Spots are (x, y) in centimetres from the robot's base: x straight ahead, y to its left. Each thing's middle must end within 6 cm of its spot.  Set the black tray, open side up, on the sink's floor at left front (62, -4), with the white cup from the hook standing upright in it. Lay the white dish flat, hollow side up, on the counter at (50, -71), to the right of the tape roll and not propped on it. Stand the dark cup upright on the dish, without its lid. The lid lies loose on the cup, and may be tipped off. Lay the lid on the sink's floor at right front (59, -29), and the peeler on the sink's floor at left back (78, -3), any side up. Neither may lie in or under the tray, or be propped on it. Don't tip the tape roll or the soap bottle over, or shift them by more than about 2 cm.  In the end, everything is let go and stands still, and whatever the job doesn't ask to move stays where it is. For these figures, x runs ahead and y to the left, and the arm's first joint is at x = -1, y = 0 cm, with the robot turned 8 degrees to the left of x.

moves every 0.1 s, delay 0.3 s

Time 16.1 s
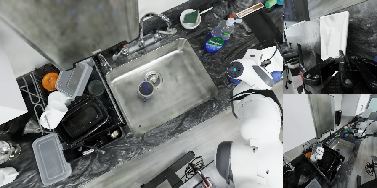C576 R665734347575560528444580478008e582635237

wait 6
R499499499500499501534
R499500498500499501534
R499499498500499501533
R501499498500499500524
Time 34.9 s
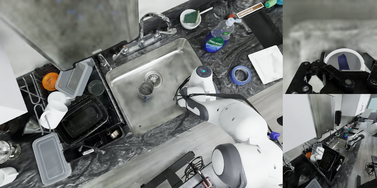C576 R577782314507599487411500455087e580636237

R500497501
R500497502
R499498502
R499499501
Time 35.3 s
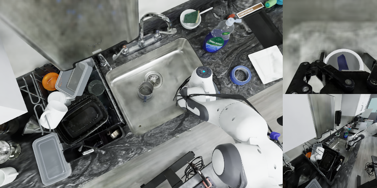C576 R577783313507599487411500455088e580636237

hold
hold
hold
hold
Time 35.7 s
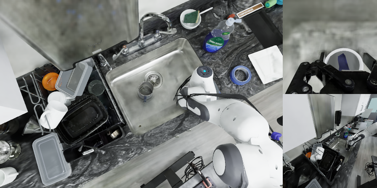C576 R577782314506599487411500455088e580635237

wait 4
R500496500
R501492499
R501479497
R502468495501501500500
R499446497505505501474
R495428499508509501474
R481427495511514502460
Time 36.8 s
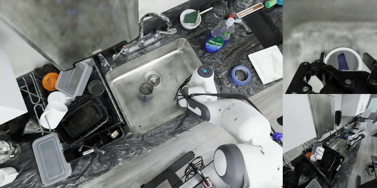C576 R577780314506599488411500455088e580633236

R469432490512516502468
R450451482512517502477
R437468478512517502486
R424484475513518502495
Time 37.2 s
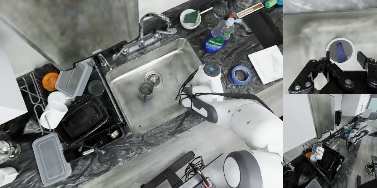C576 R575762317503600497408502461062e580619233

R419494476513518501500
R420499478513518501500
R421499481513518501500
R427498485513517501500
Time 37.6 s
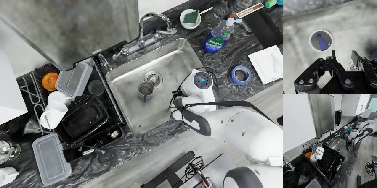C576 R555753313499599511403502476043e572606227

R433497489513516500500
R443497493512514500500
R449499496511513500500
R459502499509511500500
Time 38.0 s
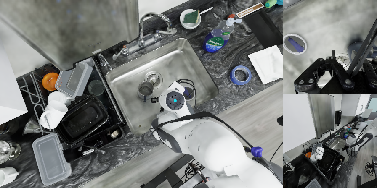C576 R529753306499597523400501492043e552605222

R467504502508509500500
R477505505506507500500
R483505508505505499500
R490504510504504499500
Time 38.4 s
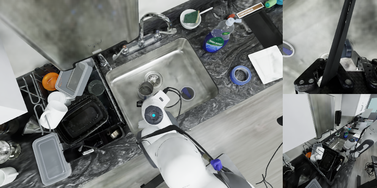C576 R513752301501595532400500503043e536606214

R493503512504503499500
R494503512503502499500
R495504511
R494504511
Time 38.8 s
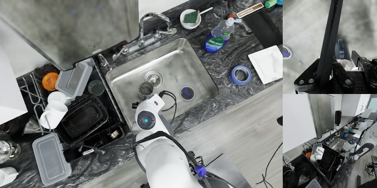C576 R508752300502594535400500508043e530607211

R494504511
R494504509
R495504506
R497503504
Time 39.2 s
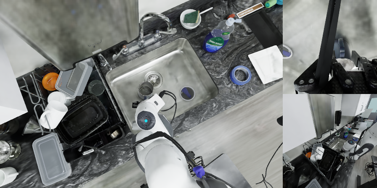C576 R509752301503593536400500509043e529608211

R500501502
hold
R502498499
R501498498
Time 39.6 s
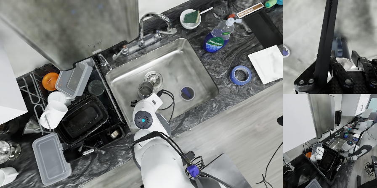C576 R507753303503593537400500509043e527610211

R501498498
R501498498
R500498498
R500498498
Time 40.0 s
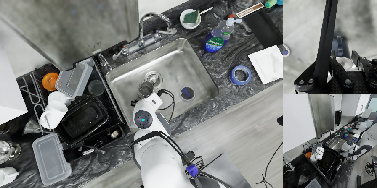C576 R507753303504593538400500509043e527610211

R501498498
R500498498
R500499498
R501499498
R501499498
R500499498
R500499498
R500500498
R500500498
R500501498
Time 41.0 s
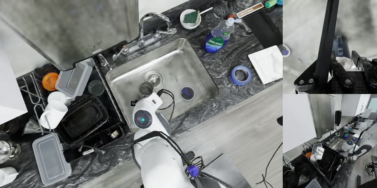C576 R507753303504593537400500509043e527610211

R500501498
hold
hold
hold
hold
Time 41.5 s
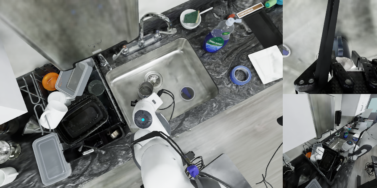C576 R507753303504593537400501509043e527610211

hold
R501504501
R501510502
R501519505500498500500
R500528509
R500532513
R498533518
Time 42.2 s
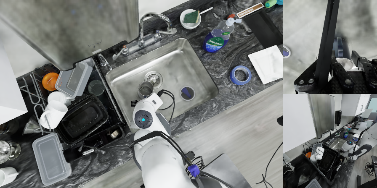C576 R507754302504593536400500510043e527610211

R497529518503498500500
R495524517503498500500
R495517515503498500500
R494513513503498501500
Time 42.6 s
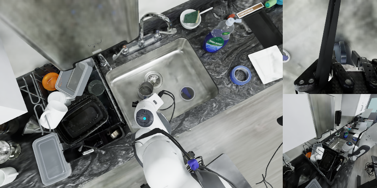C576 R509760303504594534400501510043e528614214

R494510512503498501500
R495509511503498501500
R496508510503498501500
R496509509503498500500
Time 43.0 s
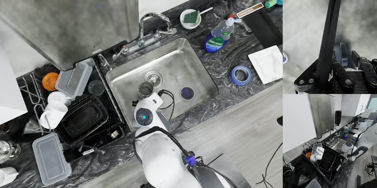C576 R509763304504594535400501509043e528617215

R497508508503498500500
R498507506
R499503505
R500500503
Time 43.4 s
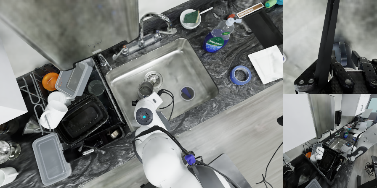C576 R508763305503593536400500509043e527618216

R501497502
R502496501
R502497500
R501498498
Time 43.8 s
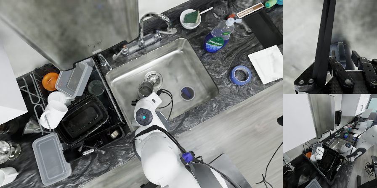C576 R507766307503593537400500508043e527621217

R500498497
R500498497
R500498497
R501499497
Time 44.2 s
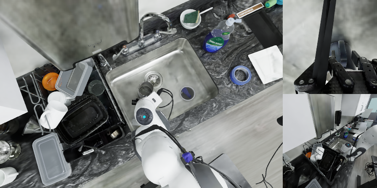C576 R507765307503593538400500508043e527621217

R502499497
R502499497
R502499497
R501499498
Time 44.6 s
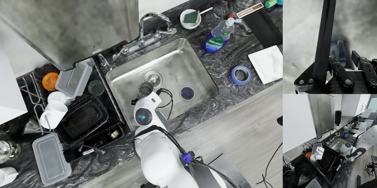C576 R507765307503593538400500507043e526621216

R501498498
R500498499
R500498499
hold
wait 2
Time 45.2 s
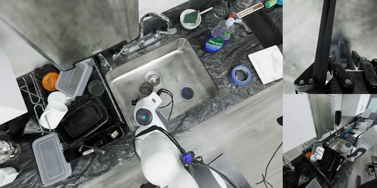C576 R507765307503593538400500507043e526621216

hold
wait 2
R500501500499501500460
R500501500499501500460
R500501500499501500460
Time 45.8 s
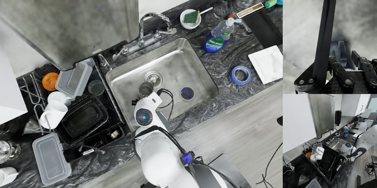C576 R508765307503593538400500507043e527620216

R500501500499500500468
R500501500499500500477
R499500500500500500484
R499500500500500500484
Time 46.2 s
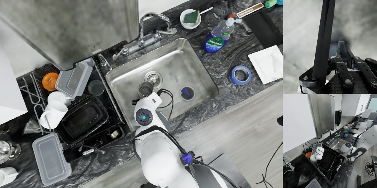C576 R508765307503593537400500508019e527620216

R499500500500500500484
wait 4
R499495500
R499489500
R507472501500503500490
R515456503500505501490
R531437505501510501490
R546424506501514501490
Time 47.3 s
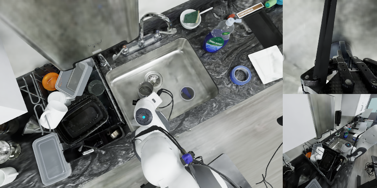C576 R508764306504593537400501508015e527619216

R556418504501517500490
R559416501500518501490
R558419499500518501490
R556422498500518502490
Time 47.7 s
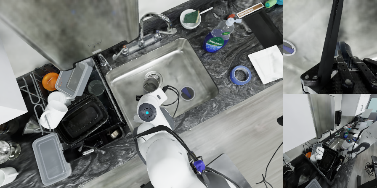C576 R518747310509593536402501520015e532607212

R558431499501518502490
R561440500501518502490
R567454503502518502490
R573465506502518502490
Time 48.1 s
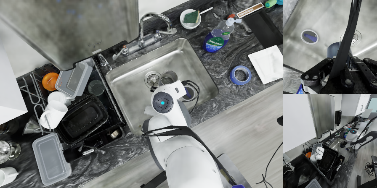C576 R534727312515593534407502536015e539593206

R578476510502518502490
R582483513502518502490
R584485516502518502490
R584486519503518502490
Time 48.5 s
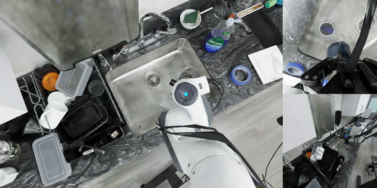C576 R556714313521593530415503553015e547585202

R583484523503518501490
R583484526503517501490
R583486531503516500490
R583490535503515500490
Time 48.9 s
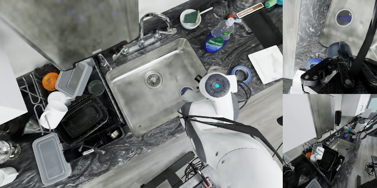C576 R583712314526593524427503568015e554584205

R583495542503513499490
R581499547503512499490
R579503554502511499490
R578507559502510499490
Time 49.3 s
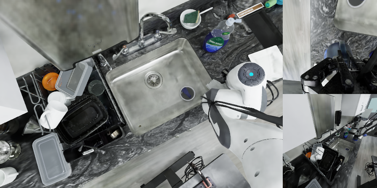C576 R609708317530593519442501581015e562586210

R578509563502510499490
R578510566502509499490
R574513565503508499490
R571515564503508499490
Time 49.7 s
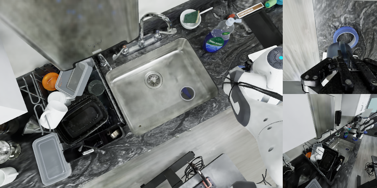C576 R634707326533593514455502589015e571595219

R552523555503505499490
R535530547503503499490
R515537537503500500490
R502540531504499500490
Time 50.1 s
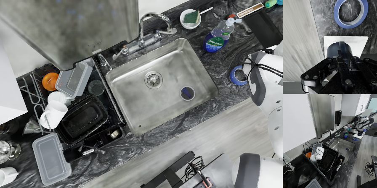C576 R657708337535593510466503594015e582610229

R496536525504499500490
R496530522504498500490
R497521520504498500490
R499515519505498500490
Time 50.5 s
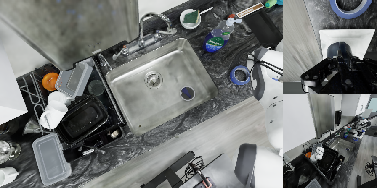C576 R664718342536593508469504595015e590624233

R500509518505498501490
R500507517505498501490
R500506516505498501490
R499506515504498501490
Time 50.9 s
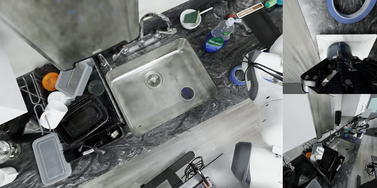C576 R663724343536593507469504595015e590629235

R498507515504498501490
R498507515504498501490
R498506513504498500490
R499506509503498500490
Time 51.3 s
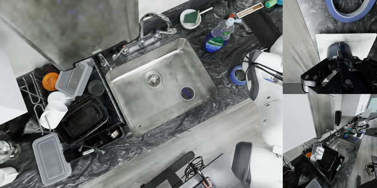C576 R664724344536593508469504595015e591630235

R500506506
R501505503
R501503501
R500502499
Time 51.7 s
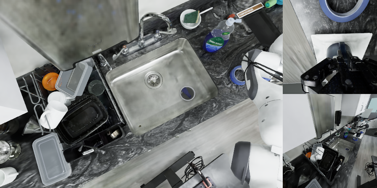C576 R663724347535593511469501595015e591632235

R500502498
R500501498
R500501498
R500501498499500500524
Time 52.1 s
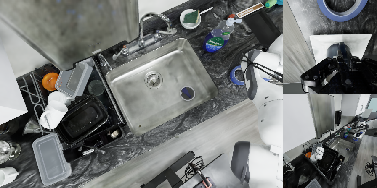C576 R663725348535593513468500595015e592633235

R499501498499500500524
R499501498499500500524
R499499498500501500516
R499497500500501500508
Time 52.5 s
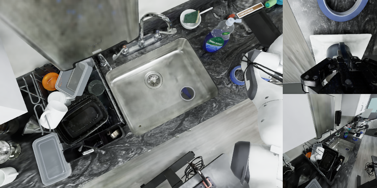C576 R663725348535593512467500594019e592633235

R499496500
R499496500
R499496500
R499496499
